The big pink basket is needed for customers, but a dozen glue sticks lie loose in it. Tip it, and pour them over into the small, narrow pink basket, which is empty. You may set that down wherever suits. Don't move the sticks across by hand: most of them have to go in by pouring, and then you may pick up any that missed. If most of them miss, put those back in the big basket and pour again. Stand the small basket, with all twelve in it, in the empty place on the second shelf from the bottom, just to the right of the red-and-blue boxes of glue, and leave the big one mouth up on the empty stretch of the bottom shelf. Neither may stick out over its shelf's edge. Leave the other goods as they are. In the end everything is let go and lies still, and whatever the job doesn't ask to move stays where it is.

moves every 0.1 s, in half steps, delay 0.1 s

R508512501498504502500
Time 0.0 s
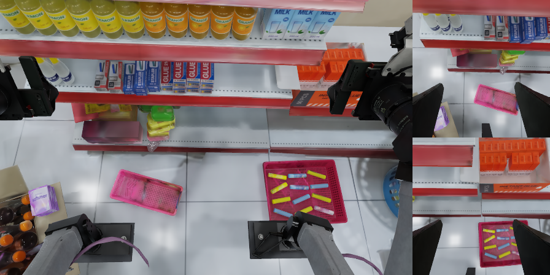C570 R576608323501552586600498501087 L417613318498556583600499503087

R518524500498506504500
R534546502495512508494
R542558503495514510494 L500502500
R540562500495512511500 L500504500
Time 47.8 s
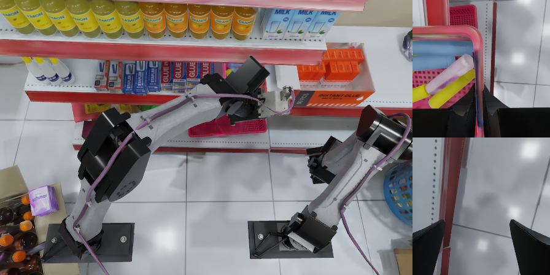C570 R618740316553580527517521404080 L534671334556581517502519402006

L496496500504498502517
L494494503510498503500
L491490507524498505508
L487486507534498506507
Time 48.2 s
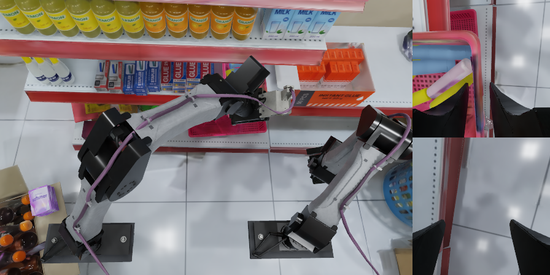C570 R618740316553580527517521404080 L536672334558580517501520402027

L483476504543498509511
L481462508549496507507
L479456510553494508511
L473456511555492508507
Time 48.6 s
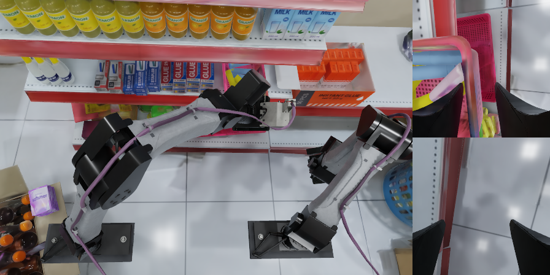C570 R618740316553580527517521404080 L537673334559576528499535406038

L475448511558492506508
L475440511560490504500
L473436507560490504507
L471440505560488506505
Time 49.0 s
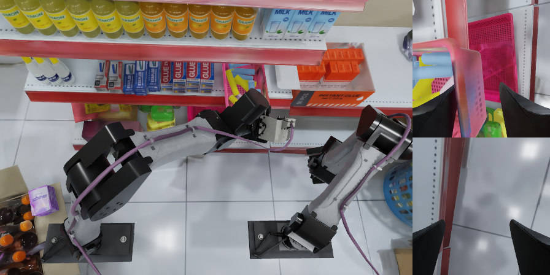C570 R618740316553580527517521404080 L538673334561565546497559420050

L470442503560486506507
L470444503560486506505
L466444502558486506507
L466442502558486504500
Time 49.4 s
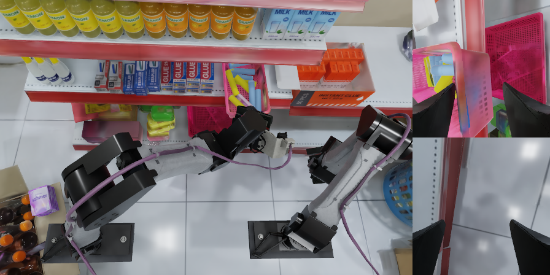C570 R618740316553580527517521404080 L539670333562549562498579439058

L465450504542484507500
L467462504525484509500
L469468507513486505500
L473470505510486501500
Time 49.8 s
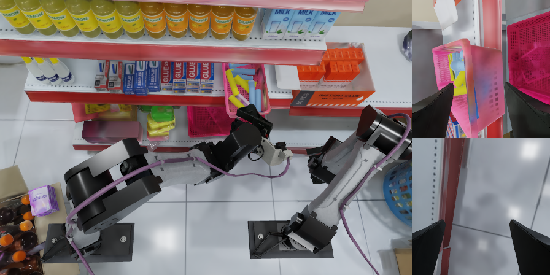C570 R618740316553580527517521404080 L538667333561538570496589455062

L475472503508488501500
L477470504506488499500
L482468502506490497500
L488470503504492496500
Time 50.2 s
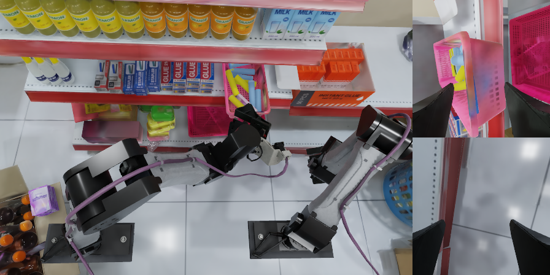C570 R618740316553580527517521404080 L535667334558538572496590456062

L494478501502494496500
L498492500
hold
hold
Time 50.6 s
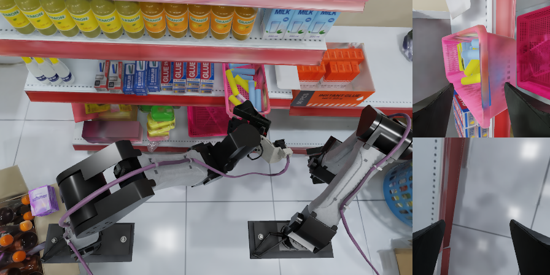C570 R618740316553580527517521404080 L534663334556535575499591459062

hold
hold
hold
hold
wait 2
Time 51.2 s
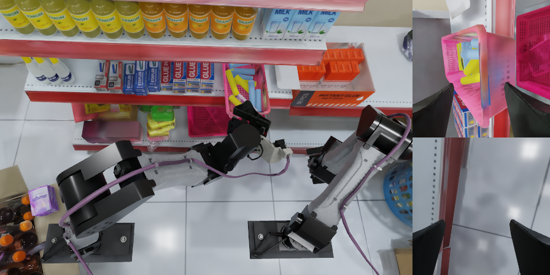C570 R618740316553580527517521404080 L534663334556535575499591458062

L502500504
L503500508
L502500518
L503498530
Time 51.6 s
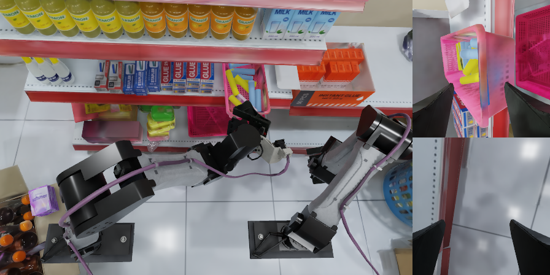C570 R618740316553580527517521404080 L534663334556536575499591458062

L503498543
L506496557
L507500567
L508508573
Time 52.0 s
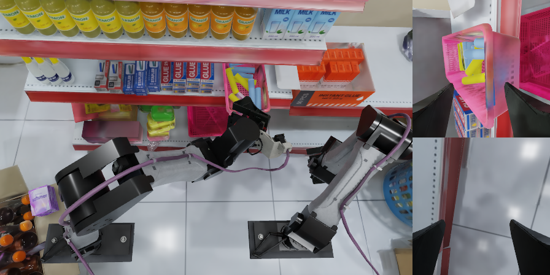C570 R618740316553580527517521404080 L534661338557535575500590457062

L506516575502504504500
L504520575501504506500
L504522575501504508500
L506520573501504508500
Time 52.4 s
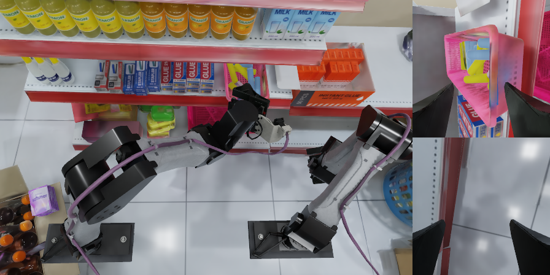C570 R618740316553580527517521404080 L534660347557534575502590457062

L504520571501504506500
L503522565501504506500
L502524557501504506500
L502526540501502506500
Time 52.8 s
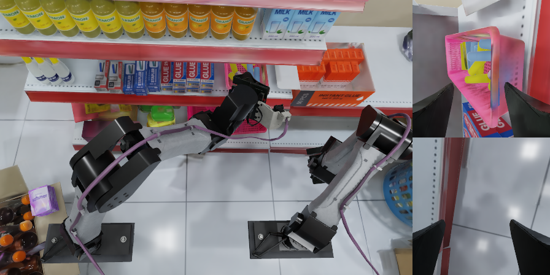C570 R618740316553580527517521404080 L535660356557534575502590457062

L502526536501502506500
L500526536501502506500
L500526540501502506500
L497524542501502508500
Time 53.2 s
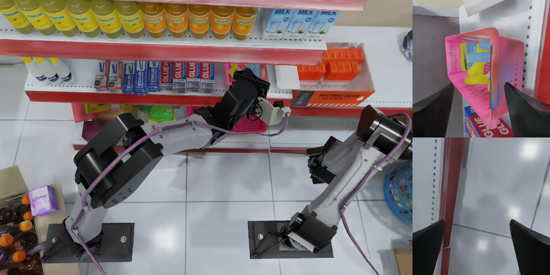C570 R618740316553580527517521404080 L535660359557534575502591458062

L497524542501502508500
L498524540501502506500
L496524536
L497526530501500506500
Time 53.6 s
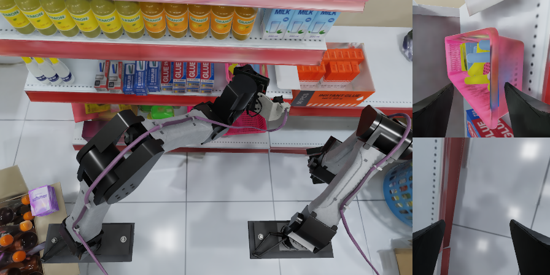C570 R618740316553580527517521404080 L535660362557534574501590457062

L497524524501500506500
L497526524501500506500
L497526524501500506500
L497526524501500506500
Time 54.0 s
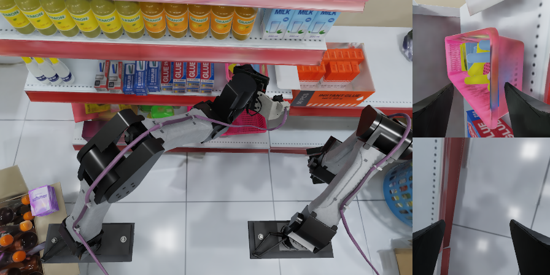C570 R618740316553580527517521404080 L536660363557534574501591458062

L494524517499500506500
L495514511
L499502506
hold
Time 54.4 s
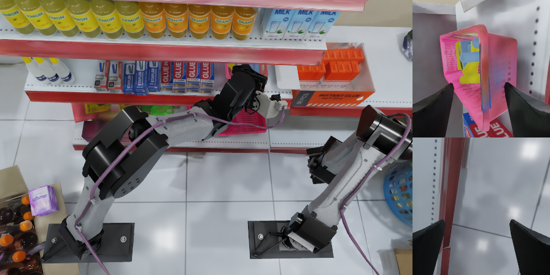C570 R618740316553580527517521404080 L535663365556536575499590457062

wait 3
L502498496
L501496494
L501494488500500500510
L502490482500500500510
L501486472500500500514
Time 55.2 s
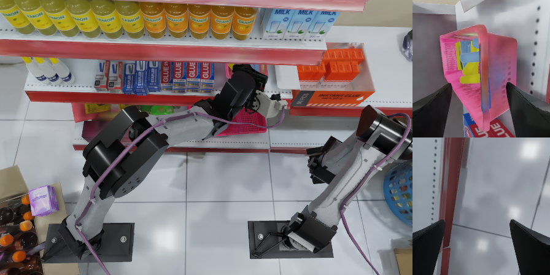C570 R618740316553580527517521404080 L535663365556536574499591457066

L498482464500500500509
L495476449500500500505
L497468433
L495452417
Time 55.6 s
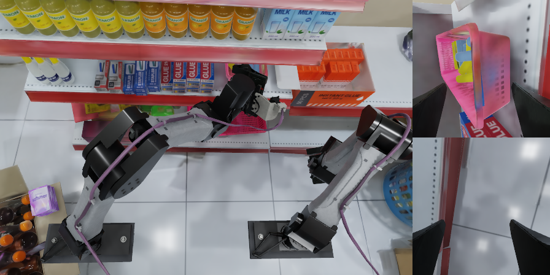C570 R618740316553580527517521404080 L534665363556538574497590456080

L490442410503498494500
L478444405499496494500
L472452408497496494500
L468460420495494493500
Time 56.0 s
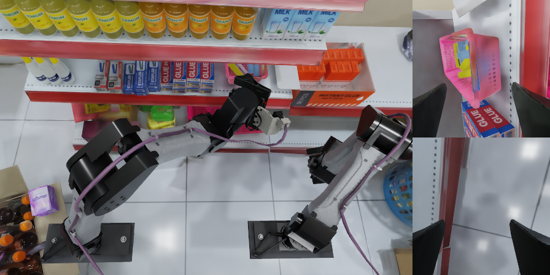C570 R618740316553580527517521404080 L534660351557538573495590457080

L469470430495494493500
L470476438495494493500
L470480442494494495500
L473482449494496495500
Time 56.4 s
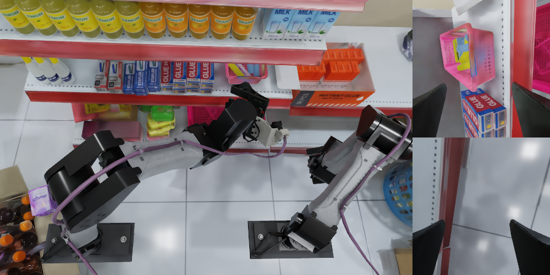C570 R618740316553580527517521404080 L531658342557540572495589455080

L477480455497496494500
L478482459497496494500
L480484460496496496500
L480484462496496496500
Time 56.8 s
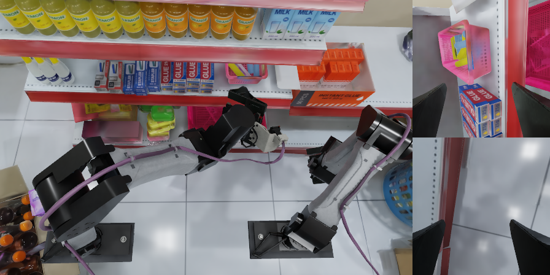C570 R618740316553580527517521404080 L530657338557541572496588453080

L480484462497496494500
L480484464497496494500
L481486468498496496500
L485488474
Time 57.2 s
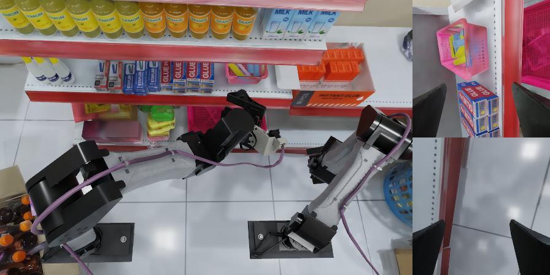C570 R618740316553580527517521404080 L529656336557541571496588452080

L484488476
L484490478
L484490478
L484490476
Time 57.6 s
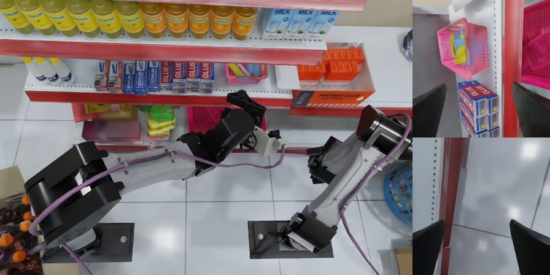C570 R618740316553580527517521404080 L528656335557541572496588452080

L490488483
L495492491
L496500498
L498504498
